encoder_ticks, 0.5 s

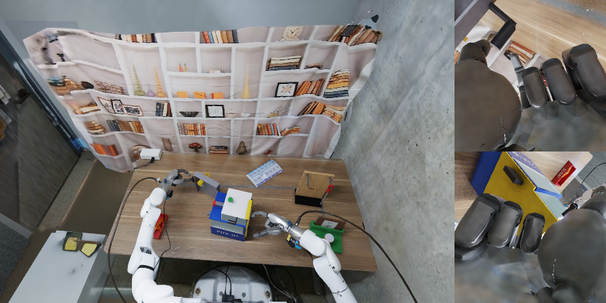R joints -83 -46 18 -141 10 -18 40, 380 -95 268, -17 79 -58, -97 -2 26, 93, tips -71 -102 236, -71 -214 237, -21 -135 138, -1 -137 134, 13 -143 127. L joints 24 34 21 -54 0 -7 -18, 729 280 147, 20 -82 -54, 85 42 -32, 34, tips -65 143 218, -65 187 218, -33 154 123, -15 157 118, 1 164 112. Camera -62 9 1343, 64 3 -77, 4 -100 -1
1108,1524,2249,442,2167,1845,2501,93,-71,-102,236,-71,-214,237,-21,-135,138,-1,-137,134,13,-143,127,2321,2440,2285,1437,2048,1964,1840,34,-65,143,218,-65,187,218,-33,154,123,-15,157,118,1,164,112

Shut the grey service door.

960,1579,2506,362,2183,1851,2603,95,-71,-103,236,-70,-214,237,-21,-135,138,-1,-137,134,13,-143,127,2310,2413,2303,1469,2064,1943,1860,0,-60,153,215,-61,179,216,-33,154,123,-15,157,118,1,164,112
